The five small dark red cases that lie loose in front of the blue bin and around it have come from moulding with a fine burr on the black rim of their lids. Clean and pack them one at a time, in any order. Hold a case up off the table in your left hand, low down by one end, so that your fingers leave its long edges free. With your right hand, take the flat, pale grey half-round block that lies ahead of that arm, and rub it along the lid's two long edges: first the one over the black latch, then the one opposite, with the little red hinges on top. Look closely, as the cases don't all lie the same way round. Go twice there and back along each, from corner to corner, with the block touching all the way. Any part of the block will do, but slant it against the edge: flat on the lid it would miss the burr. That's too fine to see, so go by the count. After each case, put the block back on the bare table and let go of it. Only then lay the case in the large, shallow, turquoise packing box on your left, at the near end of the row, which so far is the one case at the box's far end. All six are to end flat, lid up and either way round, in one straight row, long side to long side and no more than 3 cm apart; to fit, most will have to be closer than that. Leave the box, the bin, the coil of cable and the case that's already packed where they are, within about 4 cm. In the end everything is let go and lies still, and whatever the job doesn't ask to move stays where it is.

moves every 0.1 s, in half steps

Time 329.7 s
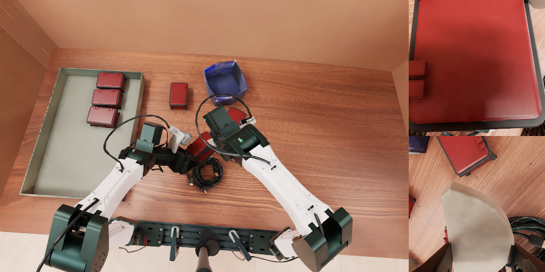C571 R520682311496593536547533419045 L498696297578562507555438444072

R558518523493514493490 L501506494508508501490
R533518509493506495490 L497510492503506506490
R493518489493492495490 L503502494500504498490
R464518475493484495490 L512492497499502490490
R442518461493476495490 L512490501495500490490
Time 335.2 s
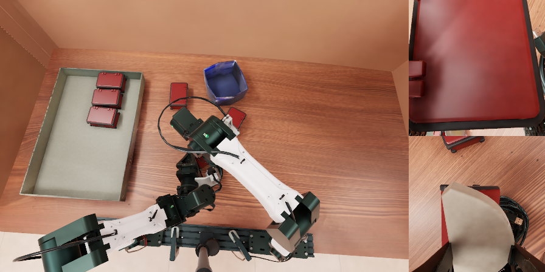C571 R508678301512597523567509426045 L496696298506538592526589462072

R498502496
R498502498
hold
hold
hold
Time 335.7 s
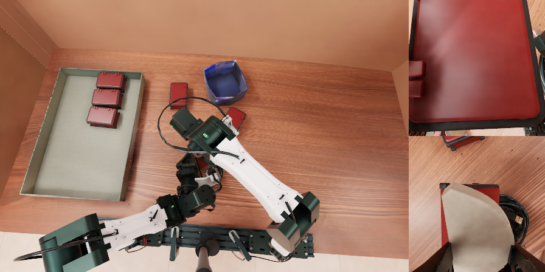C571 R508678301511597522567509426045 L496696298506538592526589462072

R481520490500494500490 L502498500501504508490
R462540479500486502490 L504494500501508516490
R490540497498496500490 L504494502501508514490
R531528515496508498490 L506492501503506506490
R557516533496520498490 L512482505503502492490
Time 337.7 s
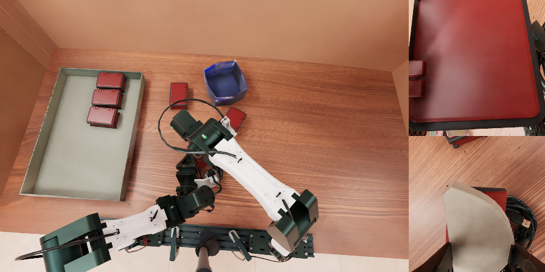C571 R506683302510597524568511428045 L495698298506539592520590461072

R469506467498488498490 L508486503501506510490
R484508477496494500490 L508492501499506508490
R506508495494502503490 L512482505502504496490
R529508515494512503490 L519470510507500483490
R553508531494520503490 L519472510506498479490
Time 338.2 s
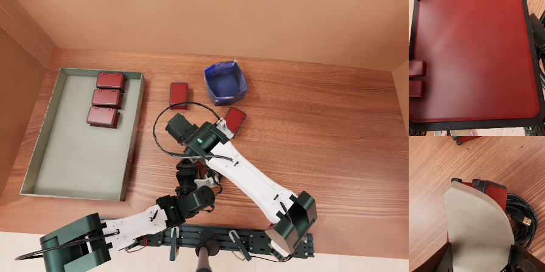C571 R506683301510596525569511428045 L495698297505539592517590461072

R570508542494526503490 L515476509504496480490
R574508546498528500490 L509482505502494482490
R580506545498528498490 L509482505500494480490
R582508541498528498490 L509484505500494480490
R580506537498526498490 L509484505500494482490
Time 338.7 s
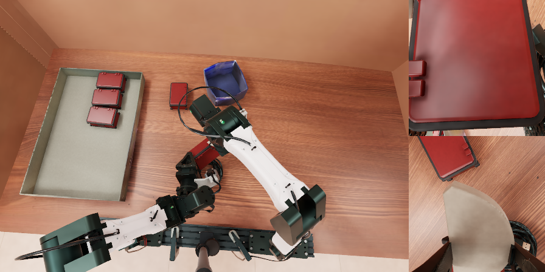C571 R520683311513597521555511417045 L495698298506538592526589461072

R556506523498518498490 L506488503499496488490
R535506511500510498490 L506494501497498492490
R495506490500498498490 L510482505503500494490
R464506475498488498490 L515468511509500491490
R442506461500480498490 L515470511508502497490
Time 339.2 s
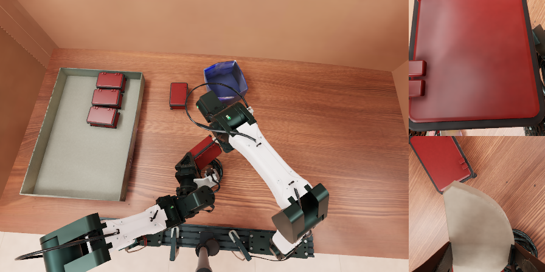C571 R521683312514597522554511416045 L495698297505539592528588461072

R429506452498474498490 L511474509507504505490
R429508448498474500490 L511474509507504505490
R437508449498476500490 L511476507507506509490
R443508449498478498490 L511476507505508512490
R450506452498480498490 L511478507505508512490
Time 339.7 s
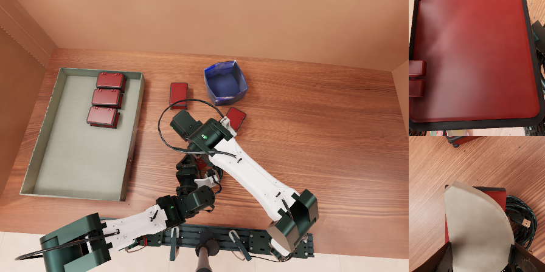C571 R506683301510597524568511428045 L495698298505538592520590461072

R469506469498488498490 L510484505503506510490
R482508478496494500490 L508492501499508508490
R497484486496500504490 L510490503498506502490
R514458495497504508490 L514486503500504496490
R518446500499508510490 L514484505501502492490
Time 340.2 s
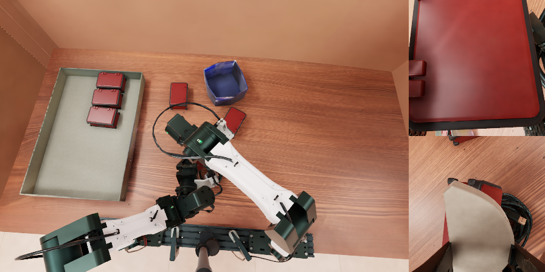C571 R506681299512596524570509429045 L494698297505539592516591461072

R534438521505514514490 L514484505501502494490
R554436537511522515490 L514484505501502494490
R568434544513526515490 L514482505501502494490
R561446529513518513490 L510482505499500490490
R547462514509512511490 L509484507499498486490
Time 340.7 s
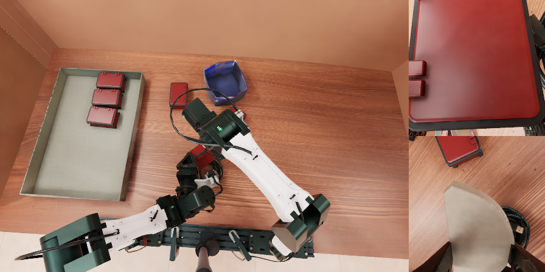C571 R515674305509596525561514422045 L495698297505539592516591461072

R558488503505508508490 L501484506494494480490
R576512501499510506490 L496486504492492475490
R576514501498508502490 L497484506492490473490
R576514501498508502490 L495482509491488471490
R578514499498506504490 L491484509487486469490
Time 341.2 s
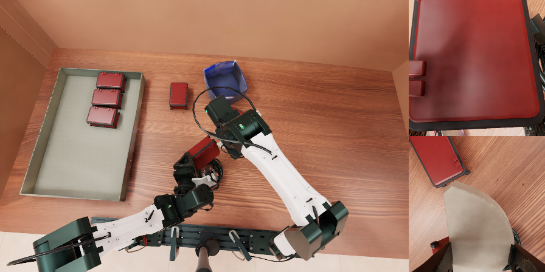C571 R527678307509597522556514418045 L493697297504544590526586456072

R588518498496508504490 L489484509487486465490
R568510498498506504490 L497484508491488469490
R564512496498504504490 L499486508491490469490
R570516498498506504490 L495486507487488471490
R584522499498508504490 L489484507487486469490
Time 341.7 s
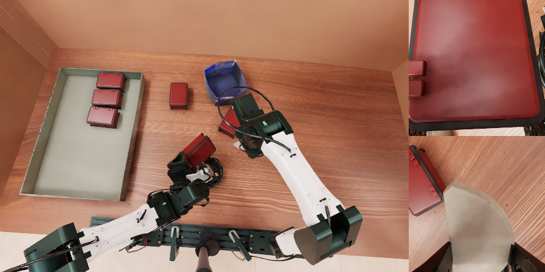C571 R542684307509598518550511414045 L489697297504551586542577452072

R568512498500506502490 L497484508491488471490
R566512496498504502490 L497484508489488471490
R570514498498504504490 L493486507487488471490
R582522497498506504490 L491484507487488467490
R564514494 L499482506491490471490
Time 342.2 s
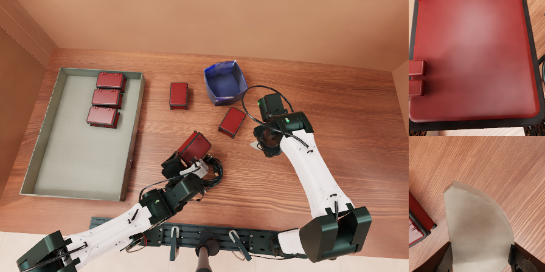C571 R557690308509599513545508411045 L486696298505557582557566451072

R562514494500504502490 L499486506490490473490
R568516498500506502490 L497486506487490471490
R582522497498508502490 L491484507487488469490
R566518494 L497484506492490473490
R564522494496504502490 L499484506490490473490
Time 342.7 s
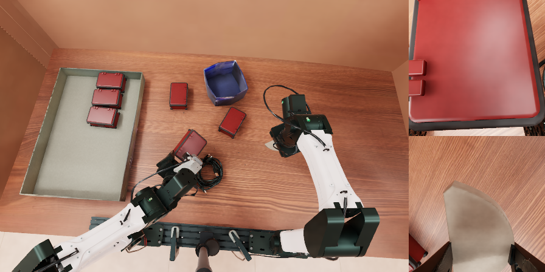C571 R570693309509599512540508409045 L484696298507562578569554451072

R568530498494504503490 L494486505487490471490
R580538499492508503490 L493482507487488469490
R562534494492504503490 L499482506492492473490
R562532494492504503490 L501484506490492473490
R568532498494504503490 L496486504488490473490
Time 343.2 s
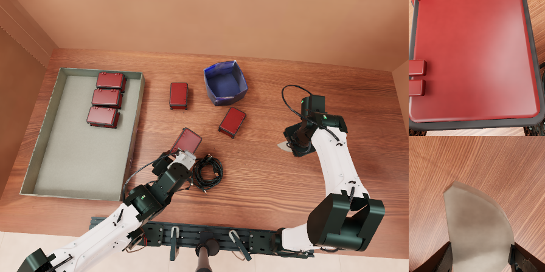C571 R584699309508599507536504407045 L481695299509567573579540453072

R582538501494508503490 L492482505487488469490
R562526502496506502490 L498482504492492473490
R561524507498504500490 L498482504489492471490
R563520512502504500490 L496484504488492473490
R568522514502506500490 L494482505490492473490
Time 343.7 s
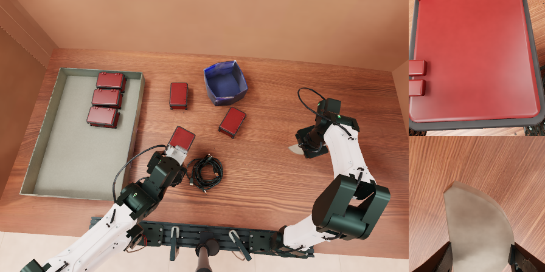C571 R596707309507600501531499405045 L477695299513572568587525458072

R557516509 L500480504492494475490
R543516510502504500490 L502482504492494477490
R533514511 L502482504494496478490
R529516511 L500482504494496480490
R527512510 L500482504496498482490
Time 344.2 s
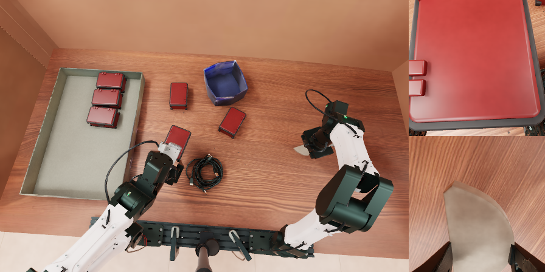C571 R603712309507600500530498405045 L475694299517574565592513462072

R525510508 L502484504497498484490
R520510504 L504484504497498486490
R516510505 L502484504497498488490
R512512503 L501482506499498488490
R510516499 L501482506499498488490
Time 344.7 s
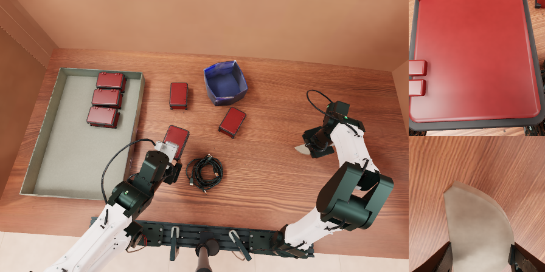C571 R605714311508600502530500405045 L475694299519575563593507464072

R510514495 L502482504499500490490
R507512491 L504482504501500492490
R507510489 L505482506501502494490
R505510490 L505482506503502494490
R505510490 L502486504
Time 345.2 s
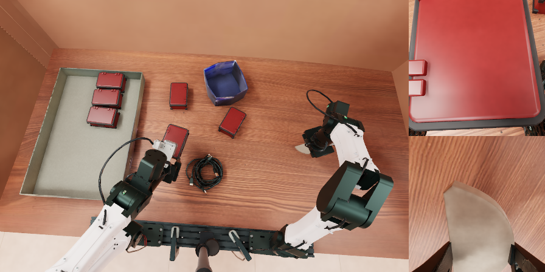C571 R605714312508600503530500405045 L475693300521574563594503465072

R505510490 L502492502
R505508490
R501504494
hold
hold
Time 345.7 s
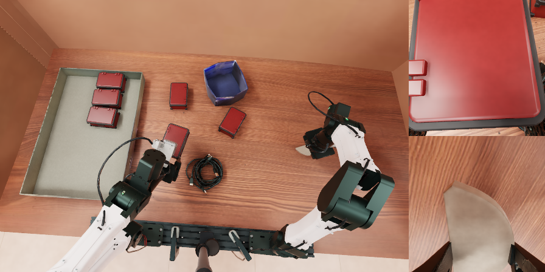C571 R606715310507600502529499404045 L475692300522574564593502464072

hold
R500504500498502502490 L494502503500496502490
R500508500 L490502503498492502490
R502516500497502506490 L477502508498480500490
R502520502497502510490 L463504513498470500490
R502524504497502512490 L447508519498458500490
R503522508499500514490 L438510522496450500490
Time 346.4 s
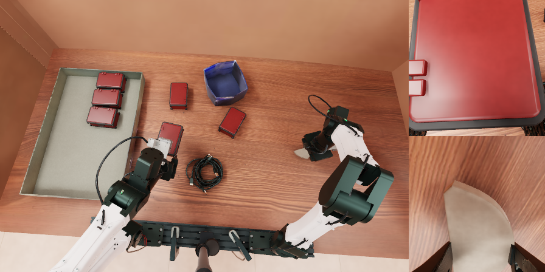C571 R605721308501600497528497404045 L471692302515574565597501476072

R503510514503498510490 L432510522496444498490
R506500518505498508490 L430508522498440498490
R504496518 L430506522498440498490
R504496518 L428506523498440500490
R506494518504500500526 L428506523498440500490
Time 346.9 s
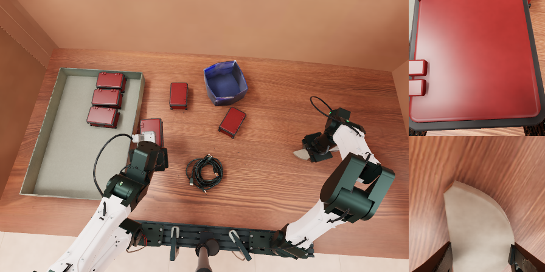C571 R605723308496600497528498404046 L458693306494576565600500509072

R506494518504500500526 L428506521498440500490
R504494518504500500522 L427506519500438500490
R506490518 L427506519500438500490
R505484514 L427506517500440500490
R503480508 L425506517500440502490
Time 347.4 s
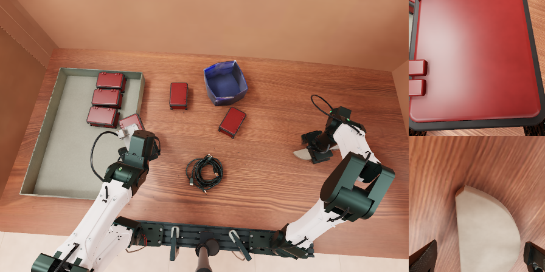C571 R606722310497600498528499404070 L446695311474578557590499543072

R500466504498500504500 L427506515500440502490
R500452500497500510500 L427506515500440502490
R505444506499500516500 L429504514500440502490
R507446505500500520500 L429504514500440502490
R503462506500498520500 L429504512500440504490
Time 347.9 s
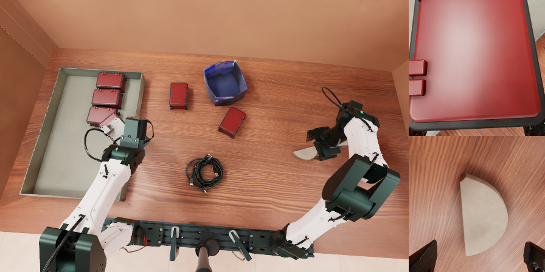C571 R607713310488599495527499404070 L433695315458580542570499571072

R499476506499496516500 L429506512500440504490
R496488502499496510500 L429506512500440504490
R496494500501498506500 L431506512500440504490
R498496500 L431506510501442506490
L433506510503442506490
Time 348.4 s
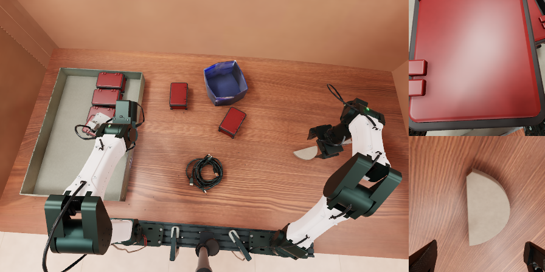C571 R606711311483598495528500404070 L420696319448582523541501591072

L450504504503458508490
R500498498 L458510502503464508490
L464516499499468508490
L464520497497470508490
L471524495497476508490
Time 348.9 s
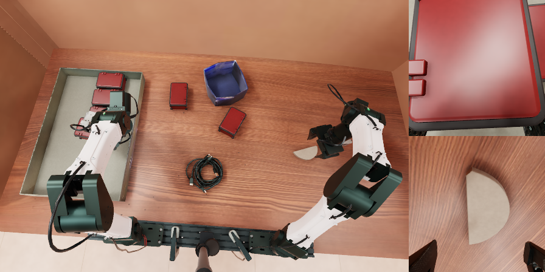C571 R606710310482598495529500404070 L414698321445582513522499598072

L477520492497484508490
L481520492497486508490
L481522492497488508490
L483518491497490508490
L485518491497492508490
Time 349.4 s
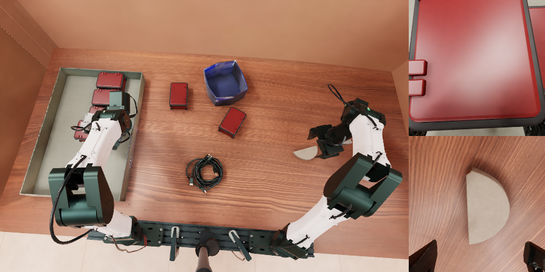C571 R606710310482598495529500404070 L413701321445583510516499599072

L487520491497494510490
L487520491495496510490
L489518485493496509490
L488518483493496509490
L488516483493496509490
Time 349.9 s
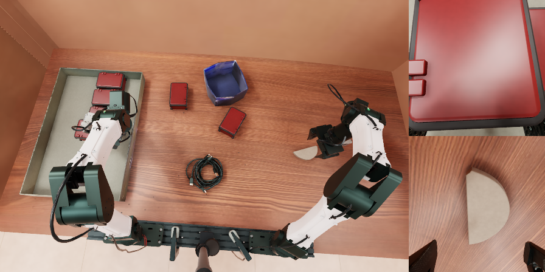C571 R606710310482598495529500404070 L412702322444582511516498599072

L488516483493496509490
L488516481493496509490
L490516481493496507490
L495514484494496505490
L497508490
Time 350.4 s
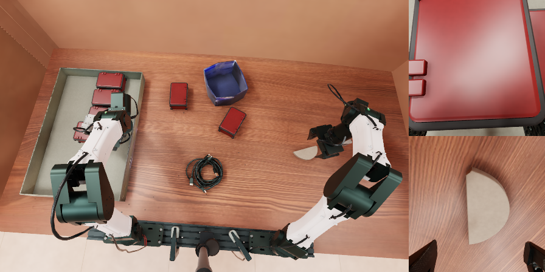C571 R606710310482598495529500404070 L411703320442581508515501599072

L499504494
hold
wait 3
L502508500
L500516500
L500536504
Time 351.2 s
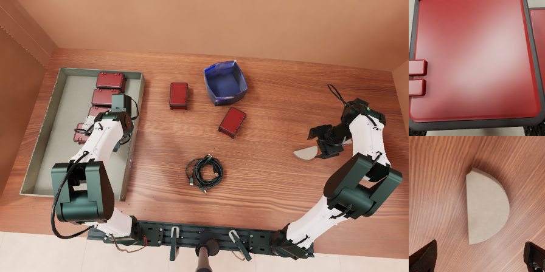C571 R606710310482598495529500404070 L411705320441580507514501599072

L501550506
L501562506
L501564508
L501550510
L501538510
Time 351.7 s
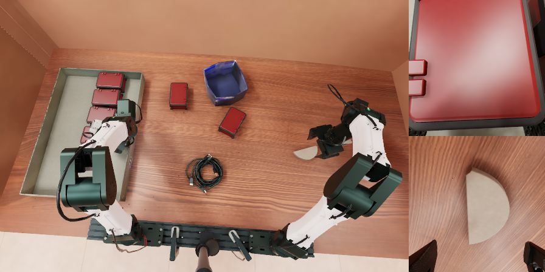C571 R606710310482598495529500404070 L411717321441580507514502599072

L501522510
L501514508
L503508506
L502508504
L504508504
L504508504
L504508504
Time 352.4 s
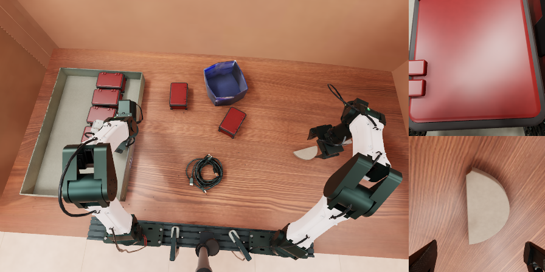C571 R606710310482598495529500404070 L410719322440580507513501599072

L504506504
L504506504
L504506502
L504506502
L504504502
L504504502
L504504502500500498514
L504504502500500498512
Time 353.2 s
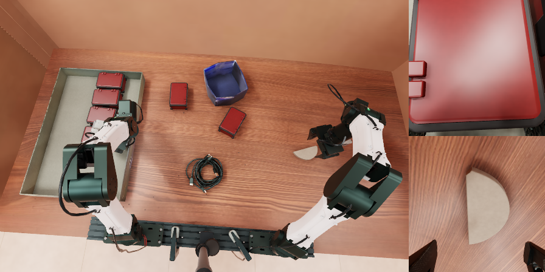C571 R606710310482598495529500404070 L410720322441580506513502599078

L504502502500500498511
L500492504
L500492504
L500492504
L499472514508500501500
L500454522512500501500
L500430522512500501500
L500406522512500503500
L508380521514502505500
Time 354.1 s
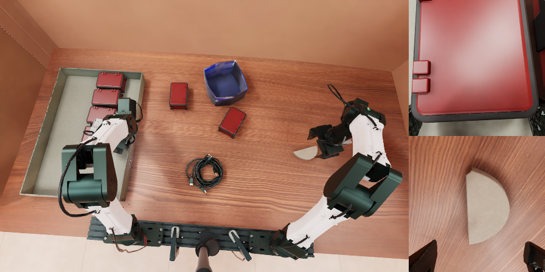C571 R606710310482598495529500404070 L411716322443582505514504599083

L516366523517502507500
L538378521516510505500
L560394521518520504500
L576420515516530505500
L583438513514538505500
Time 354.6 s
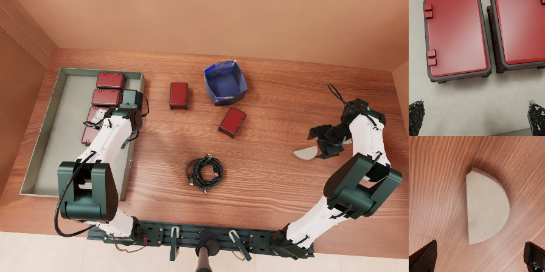C571 R606710310482598495529500404070 L422701325444581516525499597083

L556454503509530505500
L558472495503534506505
L566480494503538508505
L551478491503532508500
L557478491503536506500
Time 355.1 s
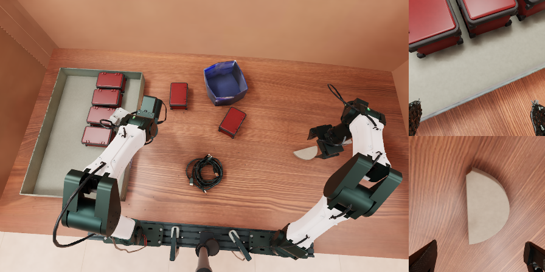C571 R606710310482598495529500404070 L436700325449581528547499589087

L566478492503540506500
L551478491503532506500
L560478493501536506500
L566480494503542506500
L552478493505534506500
